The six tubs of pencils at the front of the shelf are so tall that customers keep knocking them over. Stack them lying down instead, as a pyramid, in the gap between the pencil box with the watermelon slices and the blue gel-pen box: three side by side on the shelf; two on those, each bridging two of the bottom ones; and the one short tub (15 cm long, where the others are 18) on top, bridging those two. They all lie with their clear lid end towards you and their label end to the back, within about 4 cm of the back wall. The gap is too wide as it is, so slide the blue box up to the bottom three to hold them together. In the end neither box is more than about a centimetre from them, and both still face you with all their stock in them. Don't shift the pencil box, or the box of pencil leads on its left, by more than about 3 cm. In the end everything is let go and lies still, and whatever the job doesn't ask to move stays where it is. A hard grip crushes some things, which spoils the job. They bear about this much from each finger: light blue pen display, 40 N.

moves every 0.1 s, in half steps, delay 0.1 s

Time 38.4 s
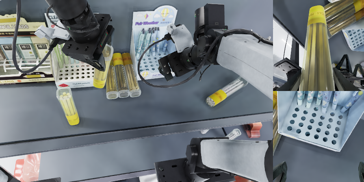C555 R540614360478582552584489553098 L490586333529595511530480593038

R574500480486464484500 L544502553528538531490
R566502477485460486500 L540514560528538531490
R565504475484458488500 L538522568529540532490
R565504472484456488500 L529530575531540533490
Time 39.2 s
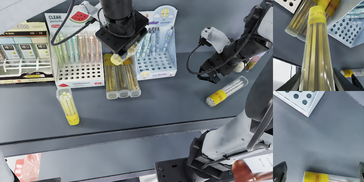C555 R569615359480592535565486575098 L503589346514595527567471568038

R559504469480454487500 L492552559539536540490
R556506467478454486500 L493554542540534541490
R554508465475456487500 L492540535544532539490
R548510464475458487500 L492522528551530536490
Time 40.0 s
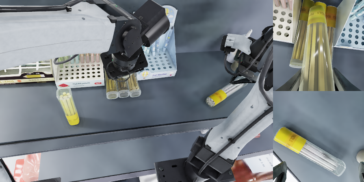C555 R590616358486598515531490594098 L501608346496585552593484533038

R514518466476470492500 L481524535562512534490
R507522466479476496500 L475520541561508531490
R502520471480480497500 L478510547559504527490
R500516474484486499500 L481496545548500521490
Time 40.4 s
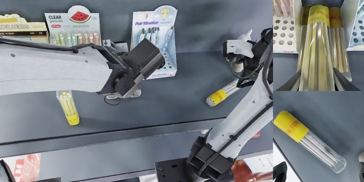C555 R593619356489599507518495598098 L497618346490572568598494521038

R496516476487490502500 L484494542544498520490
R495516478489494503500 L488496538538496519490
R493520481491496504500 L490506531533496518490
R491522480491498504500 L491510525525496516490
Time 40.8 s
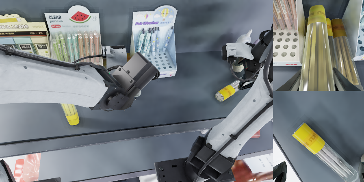C555 R594620356491599505515496599098 L495621349487560579598497518038

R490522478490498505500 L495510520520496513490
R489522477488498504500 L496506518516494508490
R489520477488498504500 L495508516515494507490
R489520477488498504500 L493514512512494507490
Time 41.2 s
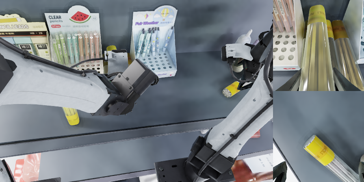C555 R595621356491599505514496599098 L495623350486555582598499518038

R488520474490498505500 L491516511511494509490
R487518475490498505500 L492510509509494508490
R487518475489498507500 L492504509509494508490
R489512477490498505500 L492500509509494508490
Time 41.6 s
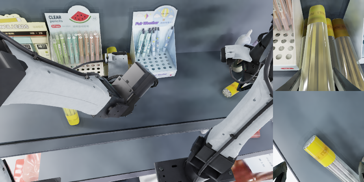C555 R595622356491600505514496599098 L495625351486555582598498518038

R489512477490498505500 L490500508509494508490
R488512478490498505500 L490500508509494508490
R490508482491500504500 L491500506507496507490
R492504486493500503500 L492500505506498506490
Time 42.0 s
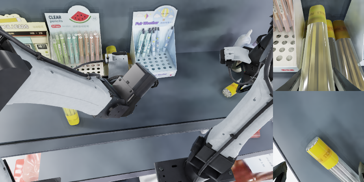C555 R594623355490599503513499599098 L494625351484553583598499519038

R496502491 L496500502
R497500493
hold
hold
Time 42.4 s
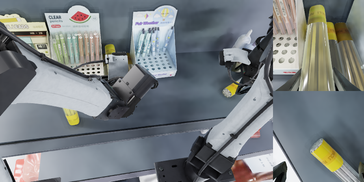C555 R593624353489599500513501599098 L494625352482550585598501520038

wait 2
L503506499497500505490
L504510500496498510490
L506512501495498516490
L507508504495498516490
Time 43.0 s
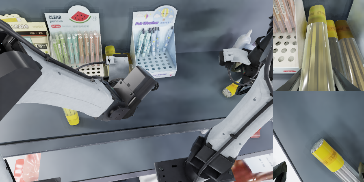C555 R593624353489599500513501599098 L494627351481551584598504520038

L504498505498498511490
L501498503497498508490
L499496502
hold
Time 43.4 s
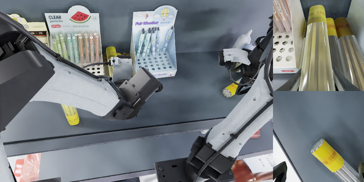C555 R593624353489599500513501599098 L495628352478550584598509520038

hold
hold
hold
hold
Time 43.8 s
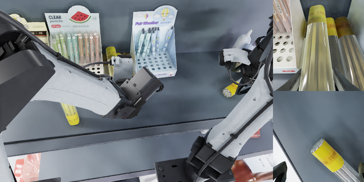C555 R593624353489599500513501599098 L495627352477551583597510520038

L499498502500500500514
L499500502501500498508
L499500502501500498507
hold
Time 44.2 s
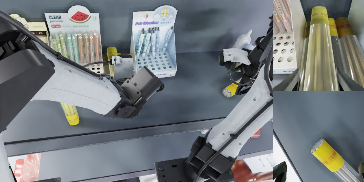C555 R593624353489599500513501599098 L494627352476550583597511521047

hold
hold
hold
L503480492
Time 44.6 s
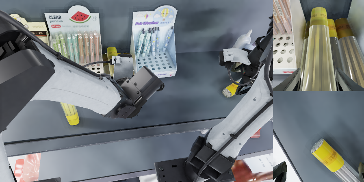C555 R593624353489599500513501599098 L495627352477550583597510521046

L503458483
L504440474495500497500
L510420469494500491500
L502426473485496479500
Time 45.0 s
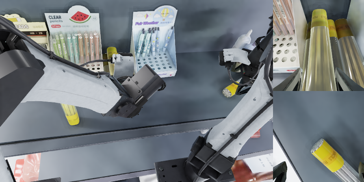C555 R593624353489599500513501599098 L495623351477551583597511520046

L490446478475494473500
L474466481463492468500
L466474483457490464500
L457476485453490462500
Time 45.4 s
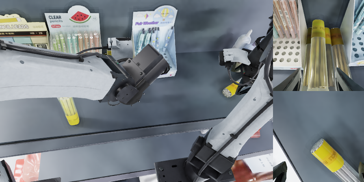C555 R593624353489599500513501599098 L495612350482560578597500523046

L459474482453490459500
L458478476453490459514
L458480474453490459514
L456484468454490457508
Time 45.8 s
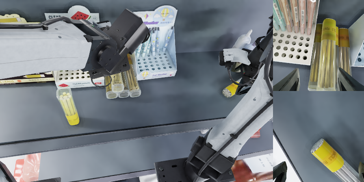C555 R593624353489599500513501599098 L487607351489576564594487532056

L457482464455488455500
L457482459457486455500
L461478457459484453500
L462480451461482452500
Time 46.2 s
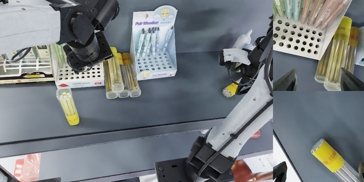C555 R593624353489599500513501599098 L478605351499588547587477544059

L463480446463482453500
L464480440466480453500
L468480438467478451500
L470480434470474450500
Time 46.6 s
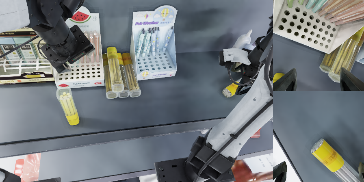C555 R593624353489599500513501599098 L468604347512594533575470559059

L472486431470474450500
L476492424468472452500
L479496421467472451500
L481496420467472451500
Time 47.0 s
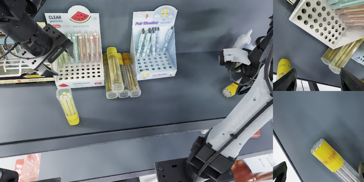C555 R593624353489599500513501599098 L459602341525593526557464574060

L483494421470472450500
L490494421470472450500
L495492421471472449500
L501490423471470449500
